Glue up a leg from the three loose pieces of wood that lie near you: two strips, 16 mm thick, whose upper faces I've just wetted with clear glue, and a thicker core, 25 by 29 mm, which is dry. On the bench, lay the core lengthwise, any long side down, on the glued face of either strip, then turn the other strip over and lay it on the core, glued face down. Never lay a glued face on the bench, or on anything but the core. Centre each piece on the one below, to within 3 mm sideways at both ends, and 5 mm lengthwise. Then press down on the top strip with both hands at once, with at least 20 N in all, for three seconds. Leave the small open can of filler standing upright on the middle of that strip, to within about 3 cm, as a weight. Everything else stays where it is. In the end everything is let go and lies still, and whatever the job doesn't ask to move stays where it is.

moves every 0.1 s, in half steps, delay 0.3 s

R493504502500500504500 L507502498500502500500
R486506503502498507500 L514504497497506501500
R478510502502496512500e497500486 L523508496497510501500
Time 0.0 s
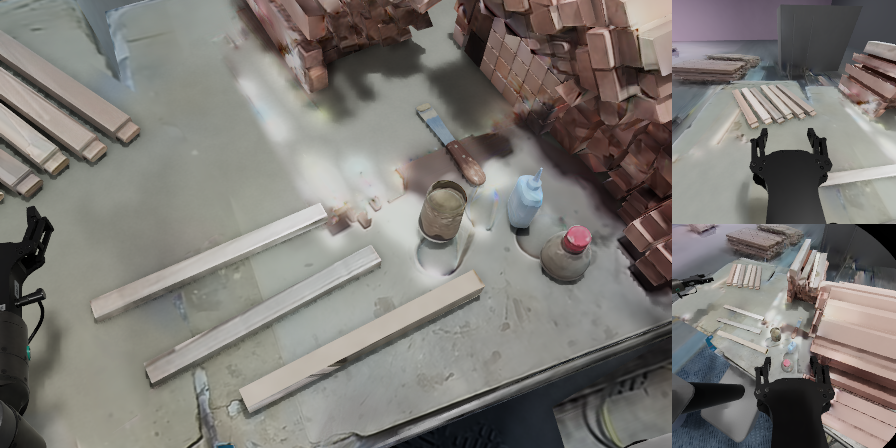C561 R588614337435559548562504578072e645618241 L406647331465526590594502535072e460673210

R473512502503496514500e497496480 L526508495495510502500
R475520503501498513500 L527510496495510502500
R475518503499498513500 L527508498497510501500
R475514503501496513500 L526510495497510501500
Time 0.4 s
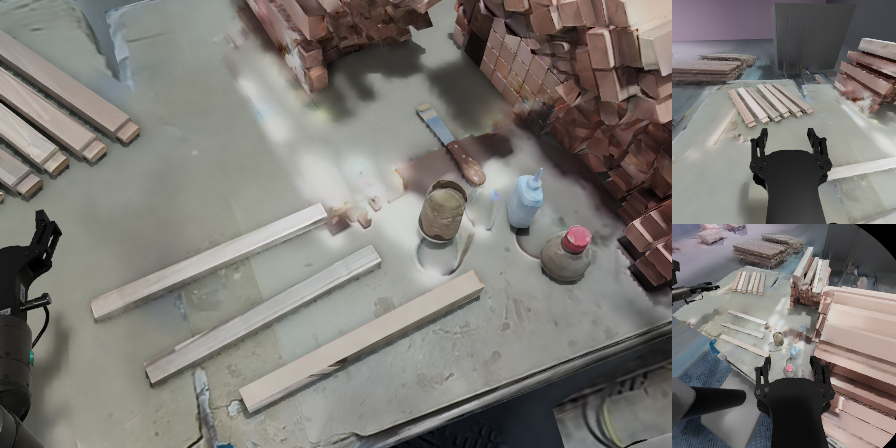C561 R584615338431554548560507579072e644619240 L409648330469527591595502531072e459672209

R473512504501496513500e497504492 L526508495497510503500e483496478
R473512504501496513500e497502490 L526508495495510502500
R473516502502496512500 L525508497495510502500
R473516502502498512500 L525508497497510501500
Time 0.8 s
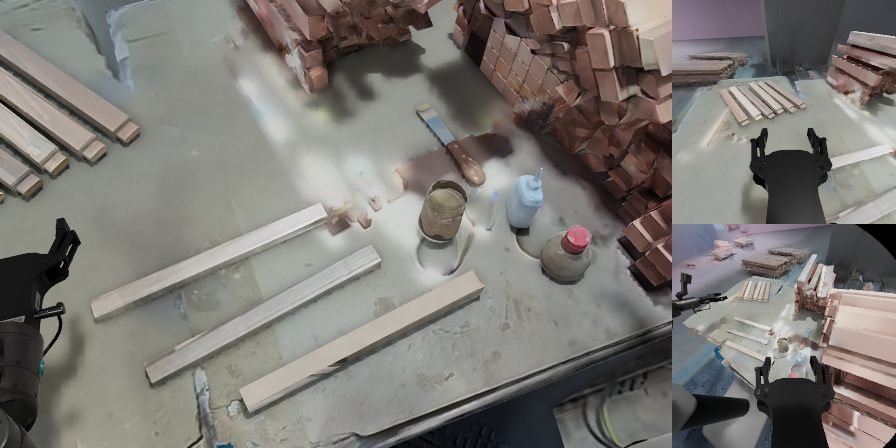C561 R579618339425547547558511581072e643621238 L414650329475529592597504525072e458672206

R474512501502498512500 L523508496497508501500
R474512501502496512500 L521508495497508501500
R473512502503496510500 L523506496497508501500
R473514504503498510500 L521508495497508501500
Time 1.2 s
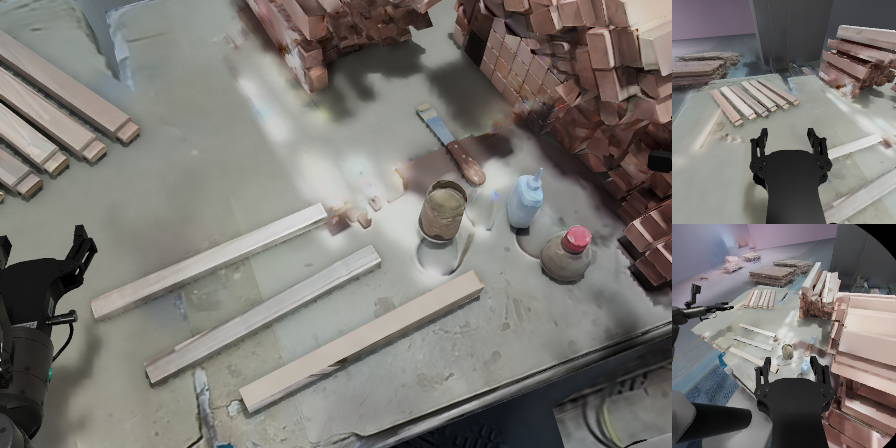C561 R574620340421540546555515582072e642623237 L418651329481531593598505518072e455672203

R471512502502498512500 L523508496496508500500
R471512502502496512500 L521508495495508502500
R471512502503496510500 L523506496497508501500
R473512502503498510500 L520506497497508501500
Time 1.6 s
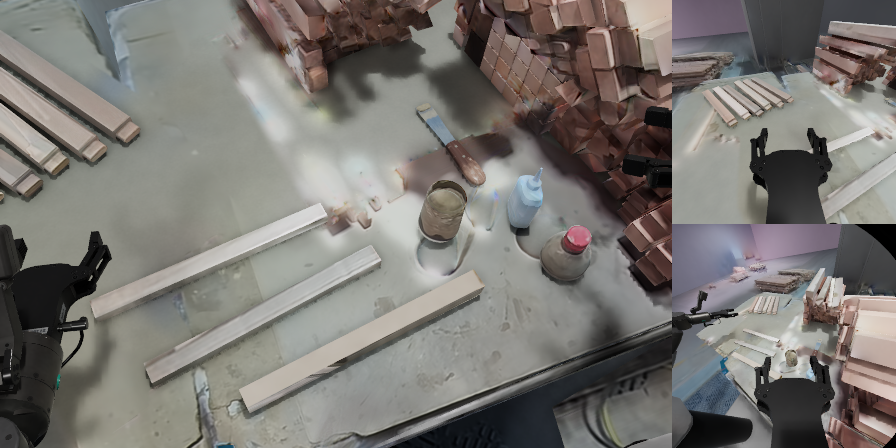C561 R569623340417533546553517583072e642626237 L422652328486533593599506513072e454671200

R471512502503498508500 L520506497497508501500e484494487
R471512502502496507500 L520506497497508501500
R472512500502496507500 L520506497497508503500
R471512502503498508500 L521506495497508501500
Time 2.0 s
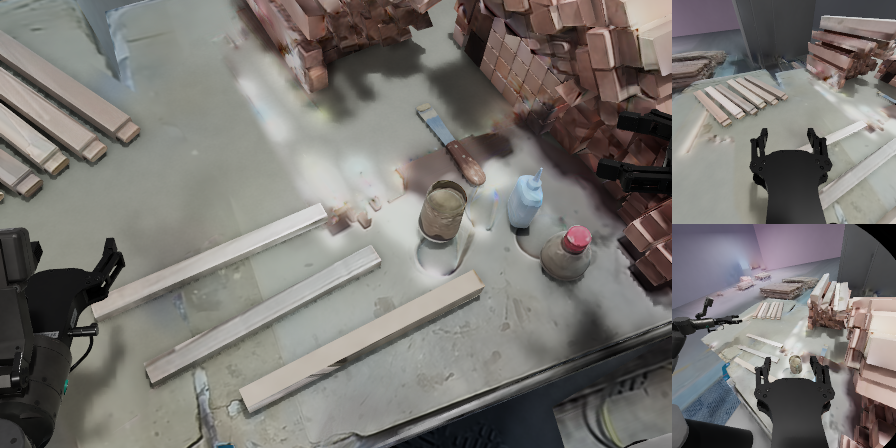C561 R564625341415526545550519585072e641628237 L426654327491535593599507508072e452671199

R471512502503498508500 L521506495497508501500
R470512501502496505500 L521508495497508501500
R471512502502496505500 L520508497497508501500
R476508501502498505500 L516506498497506501500
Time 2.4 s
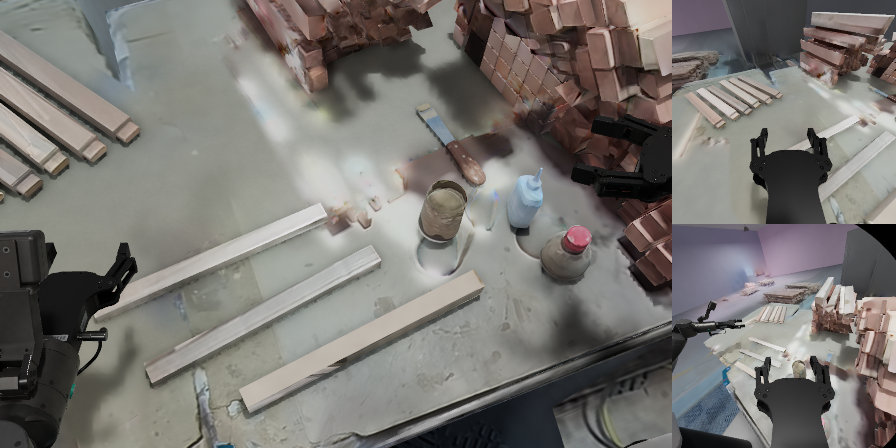C561 R558628341413521544548520586072e640629238 L430655327495536593600508502072e450670197

R477510499502498505500 L516504498497506501500
R474510501 L520504497497508501500
R471512502503496503500 L521506495497508501500
R470510501503496503500 L521506495497508501500
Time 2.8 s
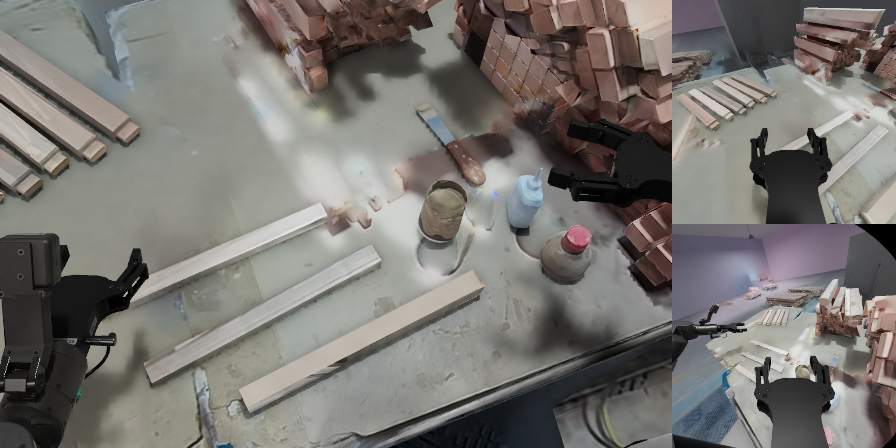C561 R554630342411517543545520587072e640631240 L433656326499538593600508498072e448669196

R471512502503498503500 L521506495497508501500e482490491
R472512500503498503500 L520506497497508501500e480490490
R470512499503496503500 L519508497497506503500
R477510499 L516504498497506501500
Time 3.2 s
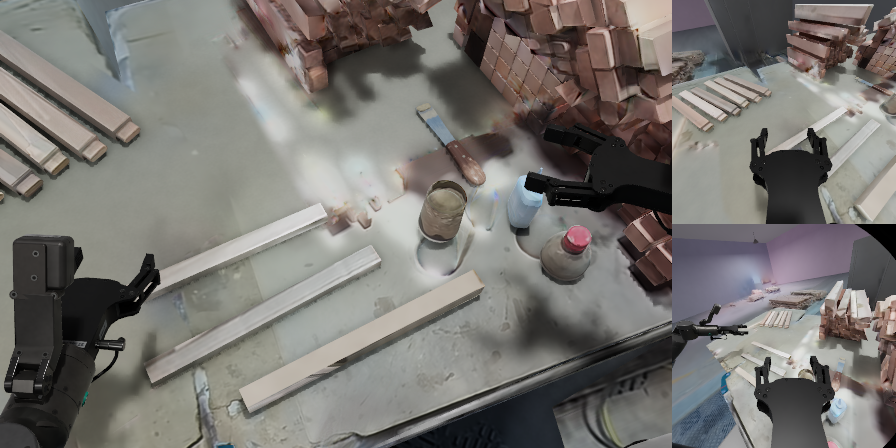C561 R548632342410514541543519588072e641631242 L437657326504539592599509492072e447668195

R478510502502498501500 L516504498497506501500
R475510503502498501500 L516504498497506501500
R471512502504496501500 L520506497497508501500
R471512502 L521506495497508501500
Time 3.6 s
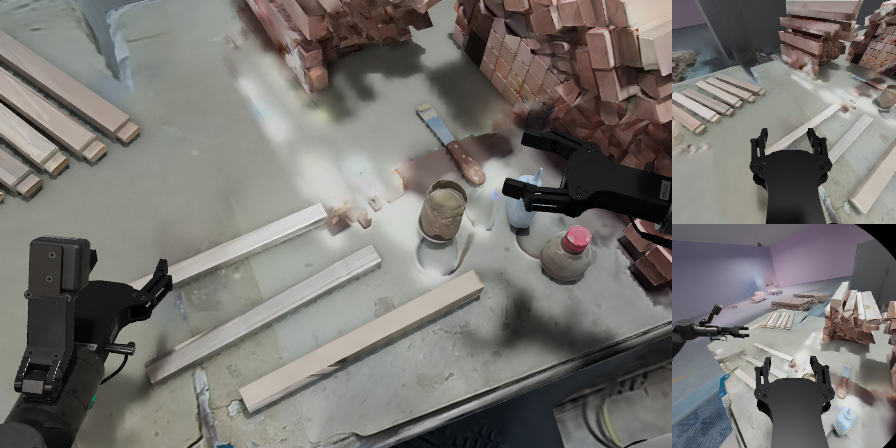C561 R543634342409512540542518589072e641632245 L440658325507541591599509488072e444667194

R471514502503498499500 L521506495497508501500
R472512500503496499500 L520506497497508501500
R472510500 L520506497497508501500
R480510503502498501500 L516504498499506502500e483490495
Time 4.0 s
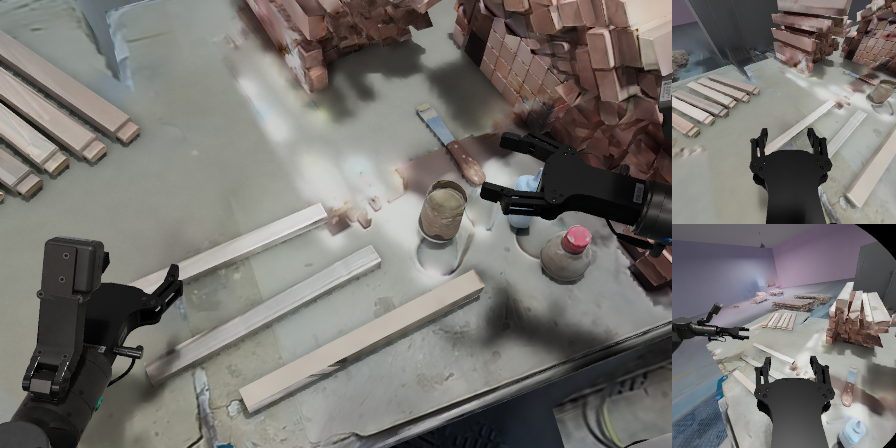C561 R538637343408511539540516590072e641632249 L444659324511543590598509483072e443666193

R478510500503496499500 L516504498499506502500e481488495
R476512501 L517506496497508503500
R471512502503496499500 L520504497497508501500
R471512502503496497500 L520504497497508501500
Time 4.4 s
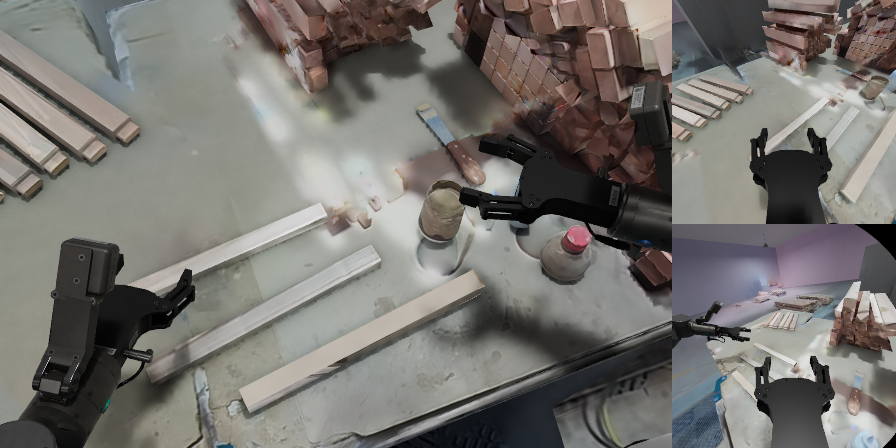C561 R533639343408511537538515591072e641632254 L447660324515544589597510478072e441665192

R473512502503496497500 L521506495497508501500
R472512500503496497500 L519506497497508501500
R473514502 L520506497497508501500
R478510500503498499500 L516504498497506501500
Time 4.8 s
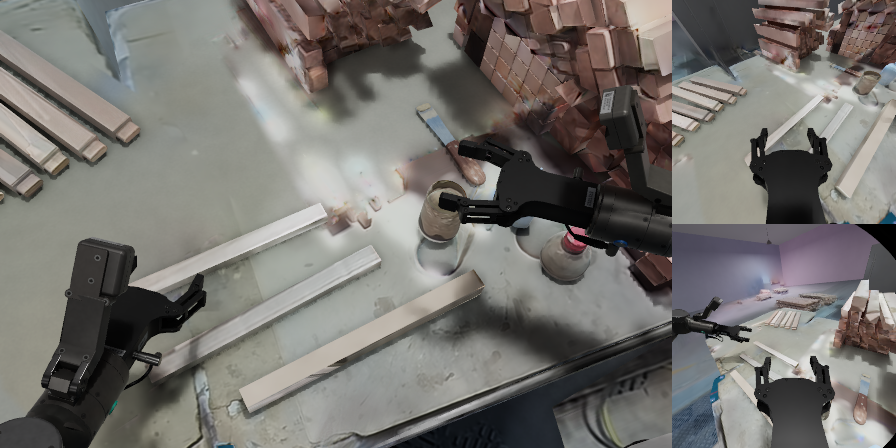C561 R528641343407512535536513592072e642632259 L451661323519546587596510473072e439663192

R478510500503496497500e503486531 L514506497497506501500
R476512501501494496500e502482539 L517506496497506501500
R473514502502494494500 L519508497497508501500
R473514502502496494500 L520508497497508501500e482488502
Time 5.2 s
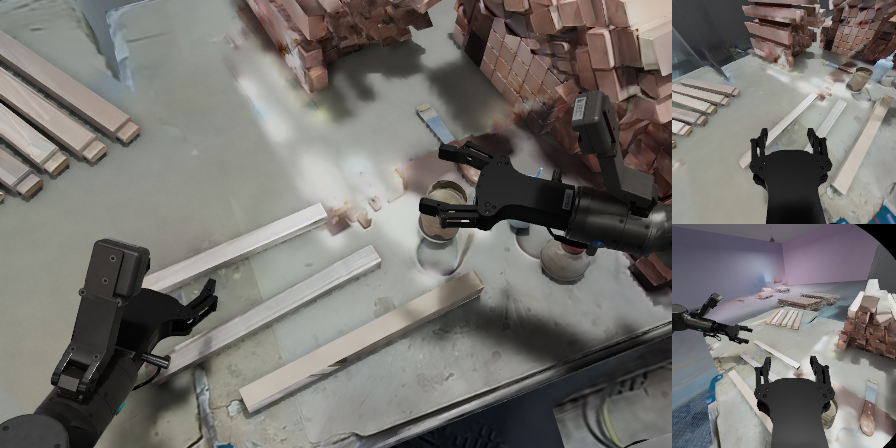C561 R523643343406512533534510593072e642630265 L454662323523547585594510469072e437663192

R472512500502496494500 L519506497497508503500
R474512501501496496500 L517508496497508503500
R473512502501494496500 L519506497497508501500
R480512503 L514506497
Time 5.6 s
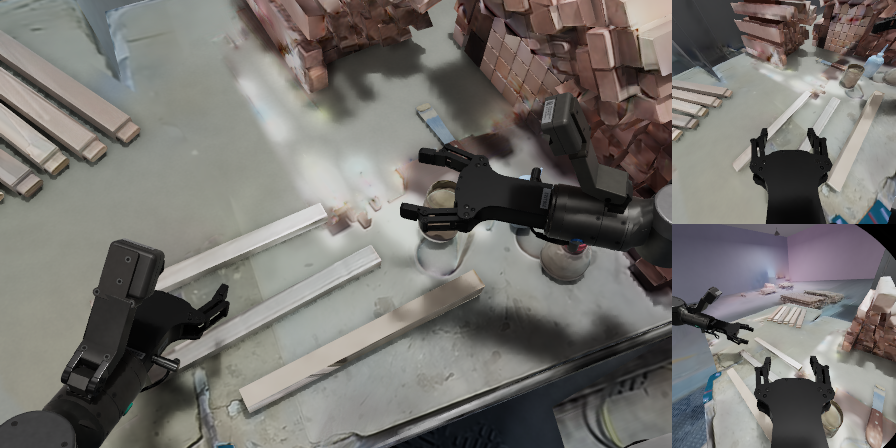C561 R517646343406515530531508595072e641627272 L458664322527549583593510464072e435661193

R480510503502496494478 L514506497497506501477
R476512501503494493478 L517508496497506501477
R473512502503494493485 L519508497497508501485
R473514502502494494500 L520508497497508501500
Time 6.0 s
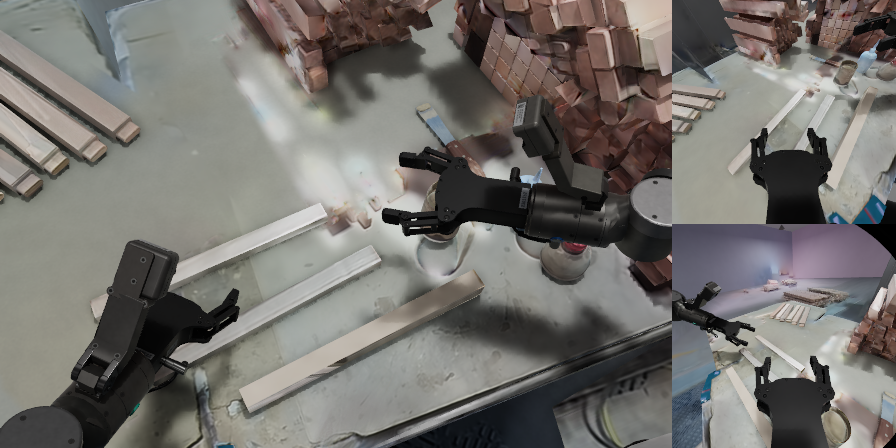C561 R513648343405518527528506596069e640626278 L461665321531550581591510459069e433660193

R473514502502494494500 L518506498497508503500
R473512502502494494500 L519506497497508503500e484488507
R473512502502494494500 L517508496497506501500
R480508501501496496500 L512506498497504501500
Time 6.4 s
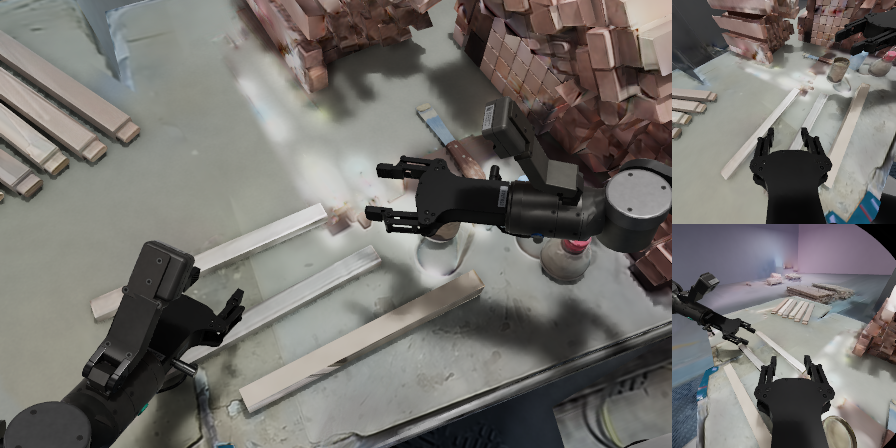C561 R508651343405522523524503597051e637629283 L465666321534552578589510455050e432659194

R482508502501494496500 L514506497497506501500
R478512502500492494500 L519506497497508501500
R473514502501492492500 L519510495497508501500
R473512502503492493500 L519508497497508503500
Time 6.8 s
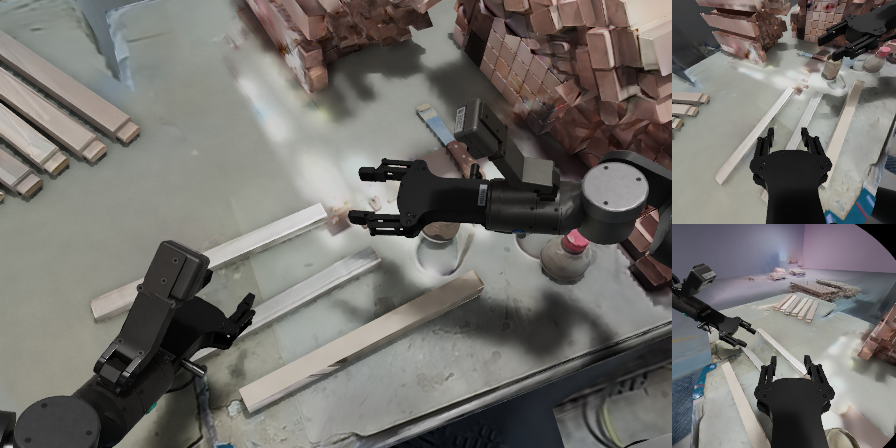C561 R503654343405525520521501598051e633633286 L468667320537553576586510451050e430658195

R473512502503492493500 L520508497495508502500e485488511
R473514502501492492500 L520508497496508500500
R478510502500494494500 L514508497497506501500
R480510503500492494500 L517508496497508501500
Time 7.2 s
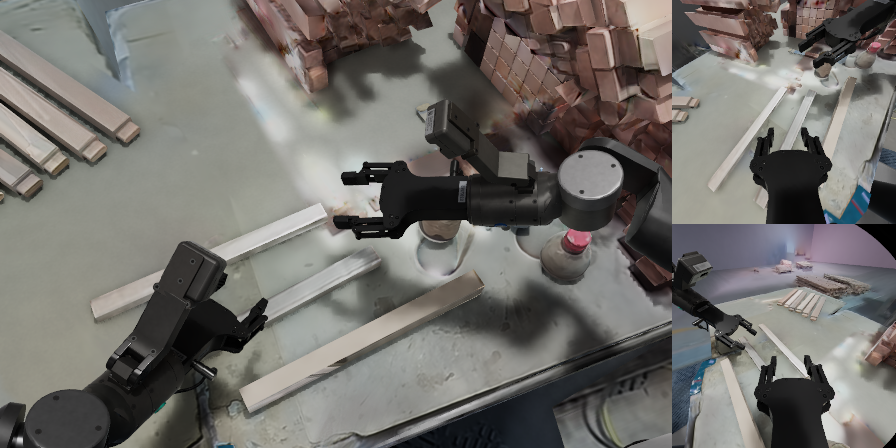C561 R498657343406530515515499599051e628637290 L472668319541555573583509446050e429657197

R478514502500490494500 L521508495497510503500
R475516503501490492500 L523510496497510503500
R475516503501490492500 L524510494497510501500
R473514502501490492500 L524510494496510500500
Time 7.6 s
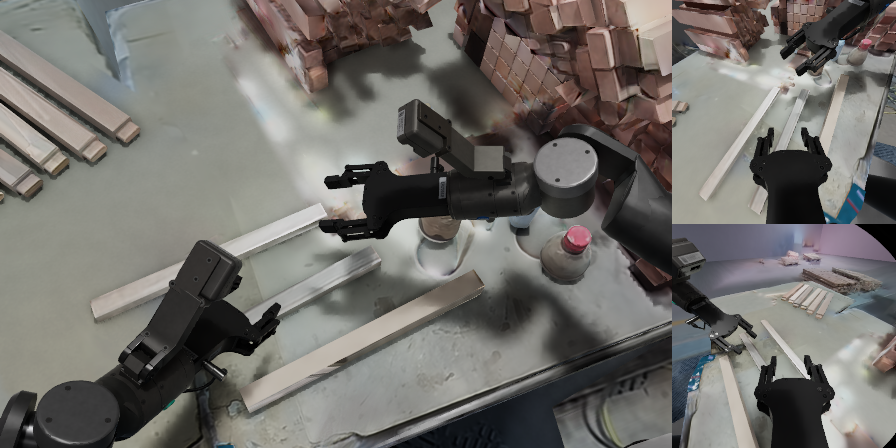C561 R494660343407535509509497600051e623640294 L476669319545557569580509441050e427656199

R477514504501492492500 L519508497497508501500
R478514502500490494500 L520508497497508503500
R478516502501490492500 L526508495495510502500
R477518504501490492500 L529508496496510500500
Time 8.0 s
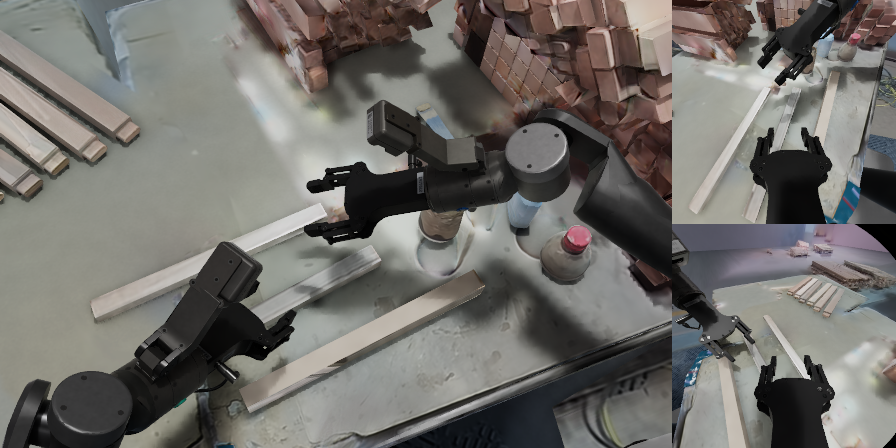C561 R489663344409541503502496600051e617642299 L480671318549559565576508436050e426655201

R475516503501488492500 L527510496497510501500
R476518506500488489500 L528510494497512501500e489488517
R485510505500492494500 L518506498497508501500e489488513
R485510505501492496500 L513508499497506503500
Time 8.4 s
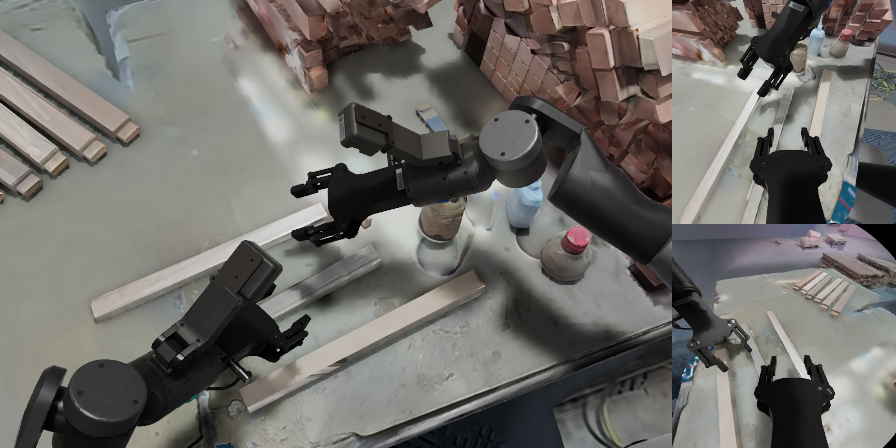C561 R485666344411546497494496600051e611643304 L485673317552561560572507431050e426654204

R484516502500488494500 L521510495497508503500
R478518502499486491500 L531510493496512500500
R478516506501488492500 L530510495496512500500
R481514505501490492500 L525508497497510503500
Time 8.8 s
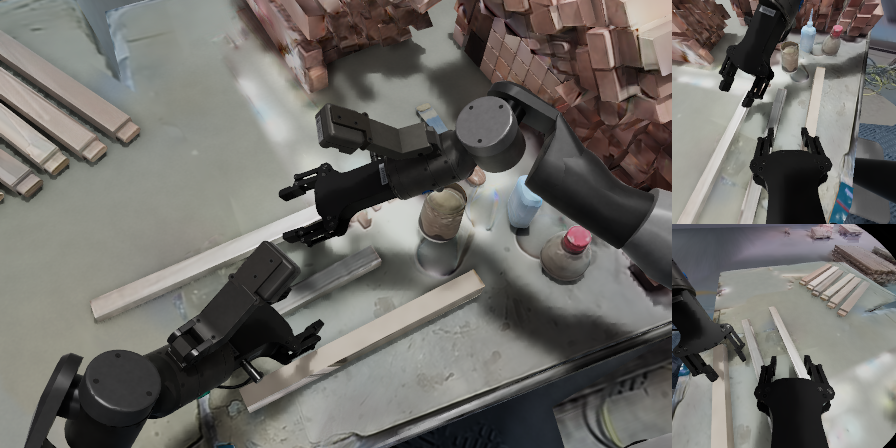C561 R481669344414550491487496599051e605642308 L489674316555563555567506426050e424653207

R483516506501488492500 L525508497497510503500
R483516504500488494500 L526508495496510500500
R483514504500488494500 L524508494496510500500
R485514505500490494500 L521508495497508501500
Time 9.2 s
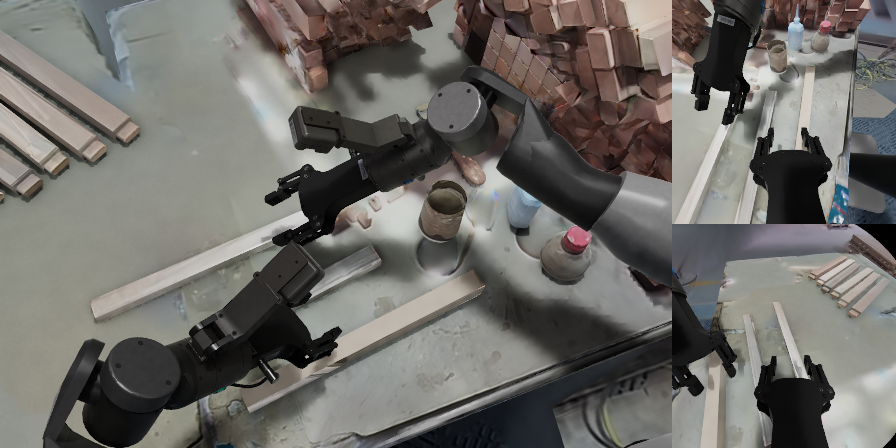C561 R477673345418555483478497597051e598641312 L495676315558565549561505421050e424652211

R487512506500490496500 L520506497497508501500
R490512505500492496500 L520506497497508501500
R492508503501494496500 L513504499
R490506503501494496500 L512506498499504502500
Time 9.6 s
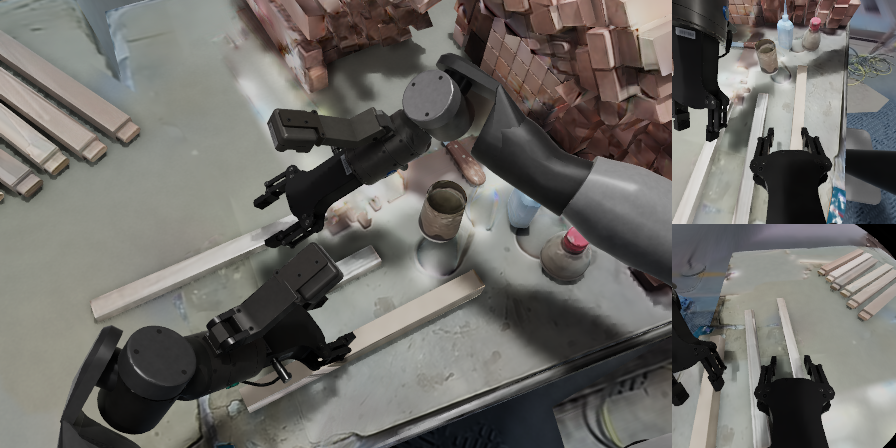C561 R474676345422559477470498595051e591640315 L499677314561566544556503417050e425652215

R492508503501494496500 L512506498497506501500e493490512
R492508503499494497500 L514504497497506501500e494488515
R495506502499494497500 L511504500
R495506502 L510504497499504502500
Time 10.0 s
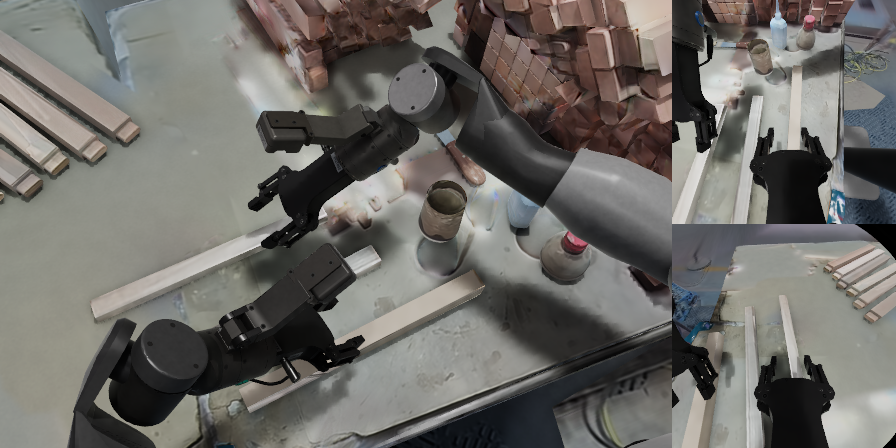C561 R473678346425561473465498594051e587638317 L502678313562567541553502415050e425652217

R495504502501496498500 L510504497
R496506500e489484511 L507504498498504499500
R495504502501496498500e491480512 L509504499
R499506504 L507502498
